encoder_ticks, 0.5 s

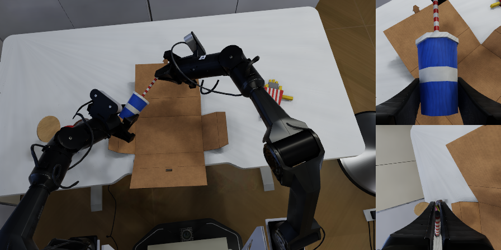R joints 18 119 -101 65 55 6, 450 32 172, 21 84 -50, -19 -46 -87, 6. L joints -11 78 -50 -54 30 69, 345 128 149, 58 -48 -65, -67 -74 -4, 40. Camera 31 -22 854, 36 -2 -93, -7 -100 -1
2251,3403,900,2789,2674,2117,6,1918,2938,1479,1439,2389,2838,40

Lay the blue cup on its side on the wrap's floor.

2289,3374,965,2815,2627,2095,0,1918,2938,1479,1439,2389,2838,0
